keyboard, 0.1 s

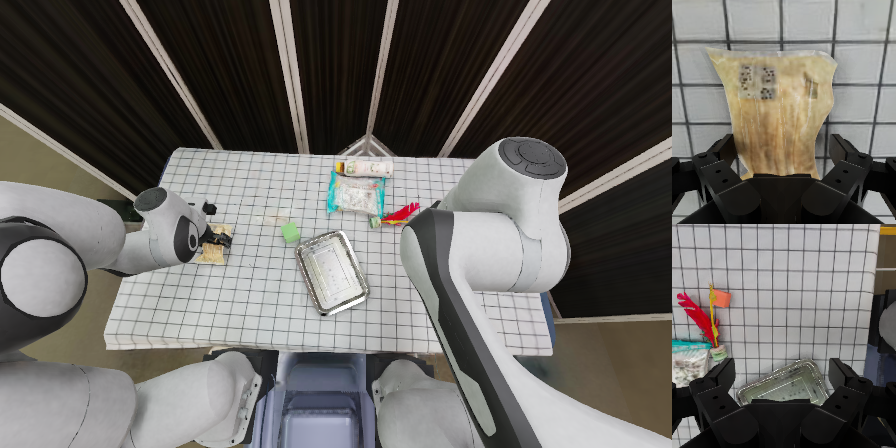R 222 554 177, 2 100 0, -4 0 -100, 85. L -401 830 268, 0 100 0, 100 0 -6, 85. Camera 854, 1 92 39, 100 -1 0

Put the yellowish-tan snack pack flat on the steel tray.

L> x1
